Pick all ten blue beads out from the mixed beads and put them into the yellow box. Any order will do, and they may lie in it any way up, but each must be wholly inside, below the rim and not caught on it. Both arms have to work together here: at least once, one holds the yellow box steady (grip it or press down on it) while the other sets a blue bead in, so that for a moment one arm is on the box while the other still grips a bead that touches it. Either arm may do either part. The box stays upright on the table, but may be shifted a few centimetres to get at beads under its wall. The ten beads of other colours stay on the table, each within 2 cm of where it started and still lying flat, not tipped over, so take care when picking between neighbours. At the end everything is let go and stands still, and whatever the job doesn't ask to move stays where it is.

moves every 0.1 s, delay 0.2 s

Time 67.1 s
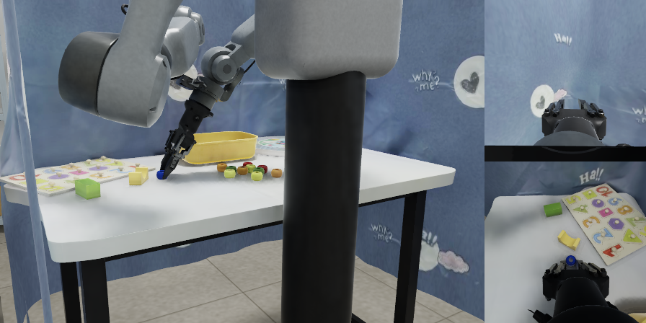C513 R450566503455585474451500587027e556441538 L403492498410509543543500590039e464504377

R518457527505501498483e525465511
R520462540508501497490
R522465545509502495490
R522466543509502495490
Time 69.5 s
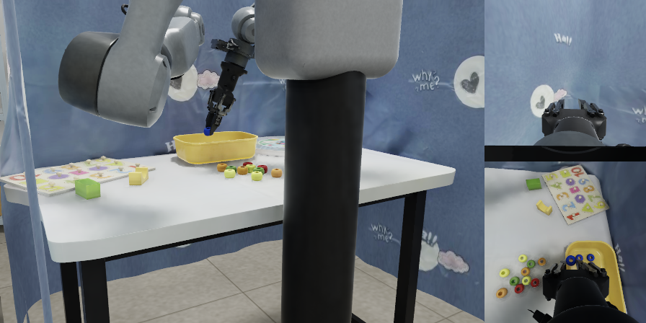C513 R478545545465593490451491587027e573413542 L403492498410509543543500590039e464504377

R514503525502502499490
R516504527
R521505534502501499490
R515504524
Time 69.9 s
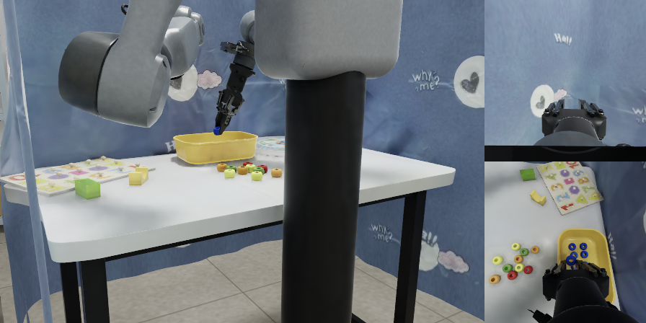C513 R484547555465593492452490587027e576413542 L403492498410509543543500590039e464504377

R514506523
R516508526501500499490
R522510535
R515507522
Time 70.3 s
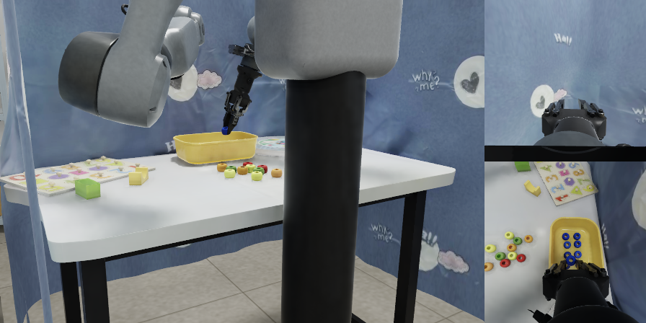C513 R490548566466594494452489587027e578414542 L403492498410509543543500590039e464504377

R513513521501501499490
R511520523502500499490
R512520522
R503521509
